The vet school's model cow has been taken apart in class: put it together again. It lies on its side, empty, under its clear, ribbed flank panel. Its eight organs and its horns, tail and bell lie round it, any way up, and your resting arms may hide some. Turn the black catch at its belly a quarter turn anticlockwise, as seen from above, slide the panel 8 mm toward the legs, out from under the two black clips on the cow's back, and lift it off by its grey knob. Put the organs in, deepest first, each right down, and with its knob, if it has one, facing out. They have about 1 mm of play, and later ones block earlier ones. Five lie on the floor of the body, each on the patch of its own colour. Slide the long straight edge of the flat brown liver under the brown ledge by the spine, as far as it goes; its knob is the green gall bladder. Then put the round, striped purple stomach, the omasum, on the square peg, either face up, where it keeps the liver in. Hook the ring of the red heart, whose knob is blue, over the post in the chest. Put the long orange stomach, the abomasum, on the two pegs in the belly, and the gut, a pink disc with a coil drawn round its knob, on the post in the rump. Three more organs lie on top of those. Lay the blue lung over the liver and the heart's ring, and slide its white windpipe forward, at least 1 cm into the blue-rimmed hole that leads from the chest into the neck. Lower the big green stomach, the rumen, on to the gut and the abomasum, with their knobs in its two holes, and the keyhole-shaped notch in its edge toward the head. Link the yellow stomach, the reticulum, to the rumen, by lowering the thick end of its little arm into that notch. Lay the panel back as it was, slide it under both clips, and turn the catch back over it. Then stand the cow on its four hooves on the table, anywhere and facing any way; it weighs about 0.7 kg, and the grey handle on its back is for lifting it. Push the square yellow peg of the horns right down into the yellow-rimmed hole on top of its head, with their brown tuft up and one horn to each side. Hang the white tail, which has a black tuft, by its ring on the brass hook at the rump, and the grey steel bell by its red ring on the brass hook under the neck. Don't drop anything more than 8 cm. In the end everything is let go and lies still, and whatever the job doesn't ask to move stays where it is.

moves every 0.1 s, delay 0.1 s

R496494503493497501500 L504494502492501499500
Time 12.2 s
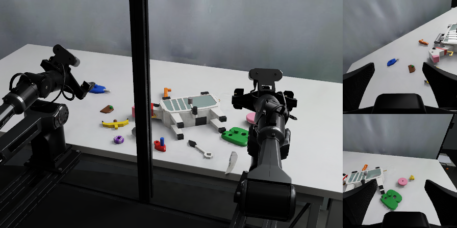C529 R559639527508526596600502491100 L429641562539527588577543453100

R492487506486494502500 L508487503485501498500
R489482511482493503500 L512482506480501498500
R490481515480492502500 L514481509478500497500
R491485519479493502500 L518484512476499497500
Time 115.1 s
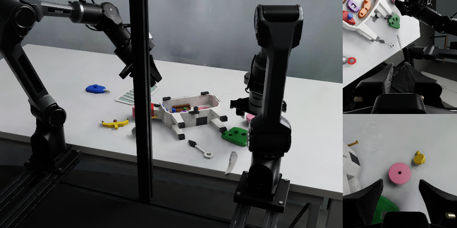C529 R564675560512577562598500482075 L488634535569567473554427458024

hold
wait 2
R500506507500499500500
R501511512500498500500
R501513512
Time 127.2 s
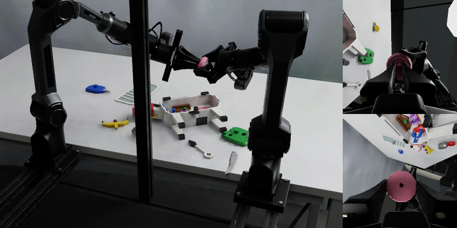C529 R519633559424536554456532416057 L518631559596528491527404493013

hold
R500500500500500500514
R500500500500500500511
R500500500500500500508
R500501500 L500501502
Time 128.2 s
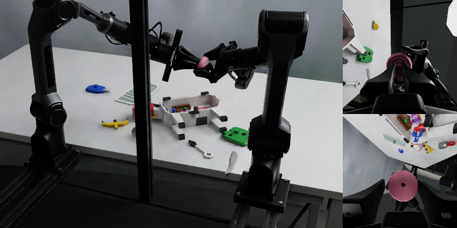C529 R520631558424536554456534416067 L518630558596527489527404493013

R515510475501492486500
R509518478502489481500
R506521481503488480500
R507520484505488479500 L504502496505505503490
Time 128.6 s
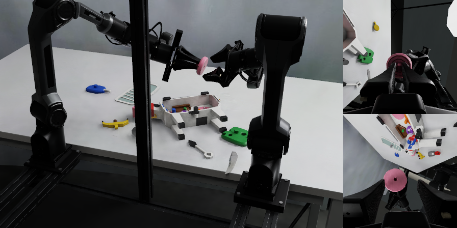C529 R525633551425545548469541414067 L518631559596528490527404493013

R508519487507488478500 L508504492510511505490
R510518489507489478500 L511505490513515507490
R513518491507489478500 L512506489514517507490
R514517492507489478500 L511508490513517508490
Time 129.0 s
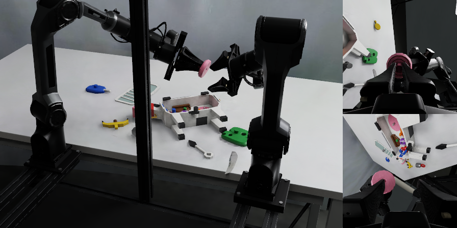C529 R527638546430558541492551414067 L520632558592535484531407479013

R516516493508488477500 L510509490513517508490
R517515494508488477500 L508510492514516509490
R519514495508488478500 L507511494515515509490
R520513496508488478500 L506512498515514510490
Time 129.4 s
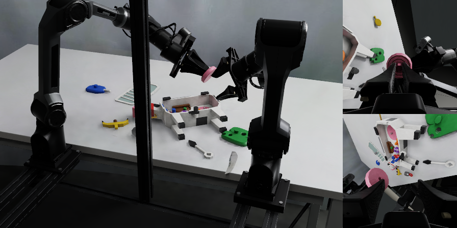C529 R531643542439570536517556419067 L523636556585547474534416458013

R521512497509488478500 L505514501515514510490
R522510498509488478500 L504516504515513511490
R523509499509488477500 L503517505516512512490
R524507500509488477500 L502519508516511512490
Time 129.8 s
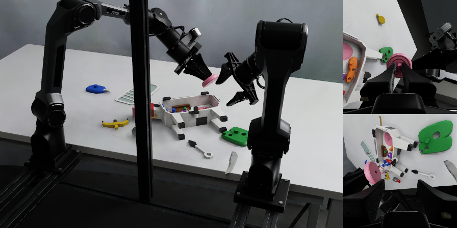C529 R536647539449580533541556428067 L525641557574561472534429438013

R525506501509488478500 L502520510516510513490
R526504503509487478500 L501522513516509513490
R526503504509487478500 L500523515516508514490
R526501505509487478500 L499523517516507514490
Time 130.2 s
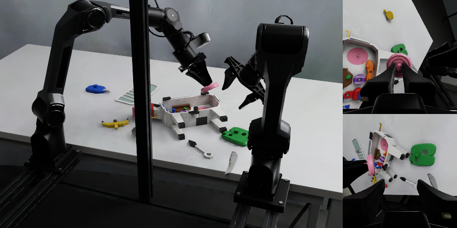C529 R543649538463587533563549440067 L526649561561576476534448422013

R527499506509487478500 L498523519516507514490
R527497507509487477500 L498521521517506514490
R527496508509487477500 L498520523518506514490
R527494509509487478500 L499517524518505514490
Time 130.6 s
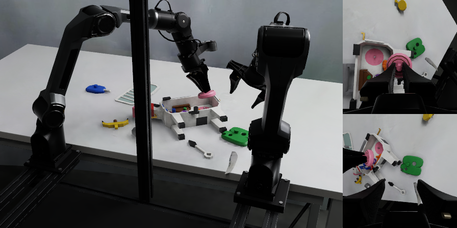C529 R550649538477591534581537455067 L525657567545588486533469411014

R528492509509487478500 L500515526518505513490
R525490510508487479500 L501515525517503511490
R522490510508489481500 L501514521515502509490
R519490510507491484500 L501513517512501507490
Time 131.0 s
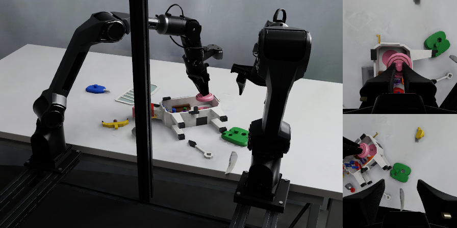C529 R557647539492592538593521470067 L524664575531595501530492405014

R513492509506494489500 L502507511508501503490
R511492509505495491500 L503505507504500501490
R510492509505495492500 L505505504
R510492509505495492500 L505506503
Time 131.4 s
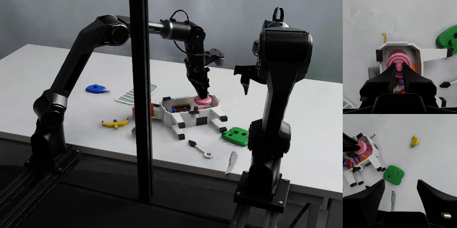C529 R561646539499592540597511477067 L523668578525596507528500404014

R510492509506495492500 L506506503502499498490
R509492509506496492500 L505506503502499498490
R509492509505496492500 L503508502
R509493508505496493500 L502508501
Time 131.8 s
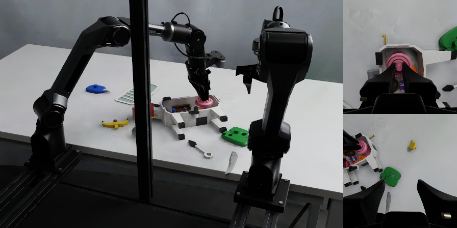C529 R563645540503591542598505482067 L524670579526596508528500404014

R507494508504497495500 L502506501
R505494508504498496500 L502503501
R503495507504499497500
R503495507504500498500
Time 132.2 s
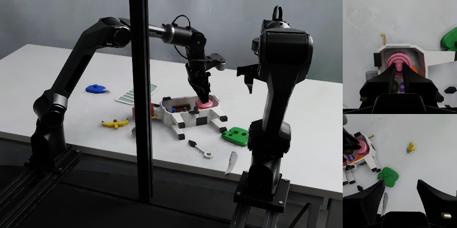C529 R564644540505590543599502485067 L525672579526596508528501404014

R503495507504500498500
R503496507504500499500
R502496506503500499500
R502497504
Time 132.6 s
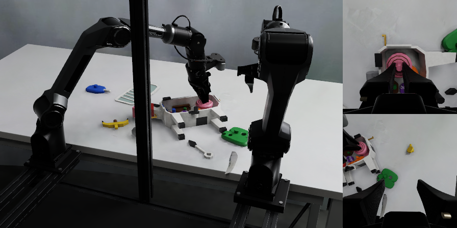C529 R565644542506589545599501486067 L525672580527596509529501404014

R501499502
hold
hold
hold
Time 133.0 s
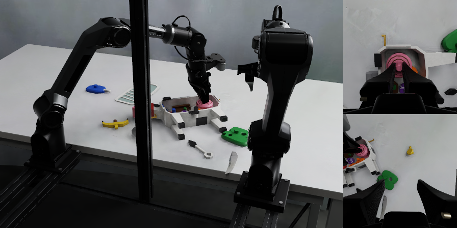C529 R565643542506589546599501486067 L525672579527596509529501404014

hold
L500501500
L500502500
L500503500
L500504501
L500504501
L499505501
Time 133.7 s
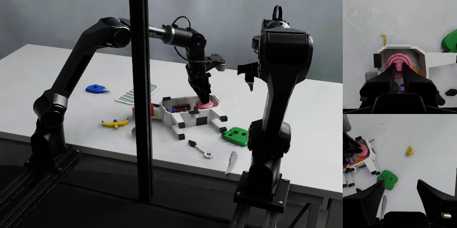C529 R565643542506589546599501486067 L525673579527596509529501404014

L499506501
L499508501
L500509501
L500510501
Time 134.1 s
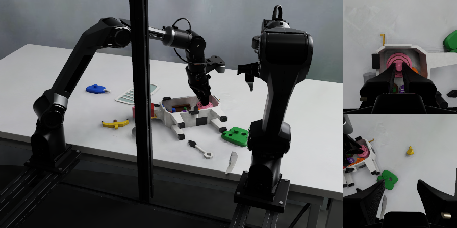C529 R565643542506589546599501486067 L525675579527596509529501404014

L499510501
L499507501
L500504501
L500502501
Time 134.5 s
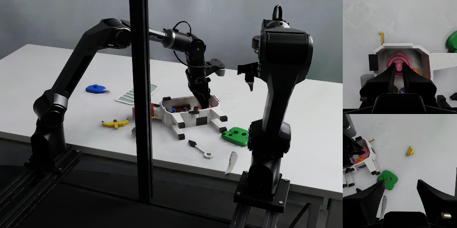C529 R565643542506589546599501486067 L525677579527596509528501404014

L500502501
L499502501
L499502501
L500502501
L500502501
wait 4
L500501501500500500514
L500501501500500500510
L500501500500500500506
L500498500
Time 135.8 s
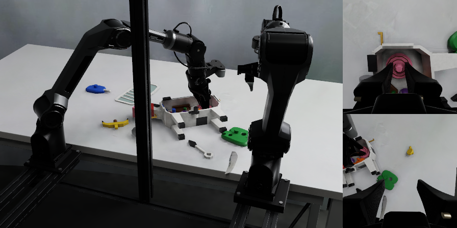C529 R565643542506589546599501486067 L525678579527596509528501404023

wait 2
L499485500
L499472499
L494458502500499500508
L491446505500498500508
L479456511499496501500
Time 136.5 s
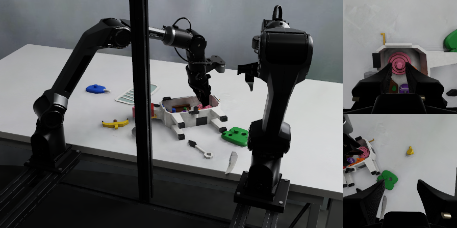C529 R565643542506589546599501486067 L524672580526596509529501404029

L468471517499494503500
L462485520498492504500
L458492519498492505500
L457495516497492505500
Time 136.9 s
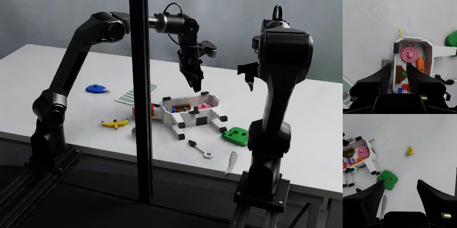C529 R565643542506589546599501486067 L516663586523597510537501407030

L457495515497492505500
L456494513497492504500
L455494511497492504500
L455494510497493504500
